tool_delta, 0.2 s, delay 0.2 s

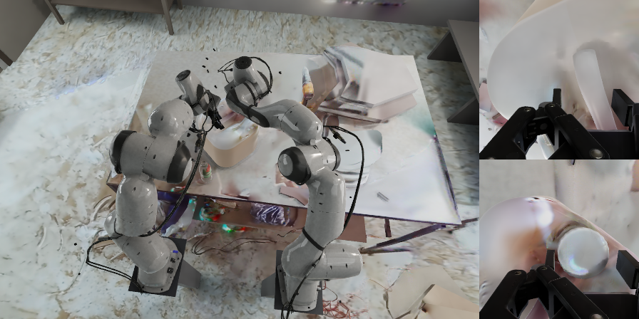R 52 1056 873, 7 98 20, 94 0 -34, 70. L -71 1074 773, 39 92 1, -23 9 97, 60. Camera 1358, 2 88 47, 100 -2 0

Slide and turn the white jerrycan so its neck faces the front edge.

R504499505500499500499 L499507505500498501501
